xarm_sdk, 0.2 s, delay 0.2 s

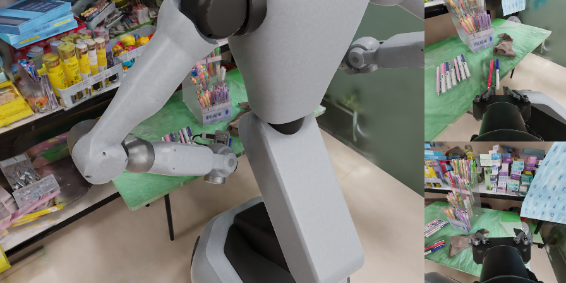R 313 -328 208, 81 22 -55, 28 -96 4, 90. L 173 46 26, 50 -44 -75, -66 -75 0, 22. Camera -542 531 968, 61 -37 -70, -52 -86 0
right.set_servo_cartesian([313.3, -328.4, 207.6, 176.3, -56.5, 19.5])
right.set_gripper_position(850)
left.set_servo_cartesian([172.8, 46.2, 25.6, 179.7, -41.7, -41.3])
left.set_gripper_position(212)

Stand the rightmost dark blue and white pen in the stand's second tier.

left.set_servo_cartesian([187.2, 40.8, 10.7, 180.2, -41.8, -41.9])
left.set_gripper_position(214)
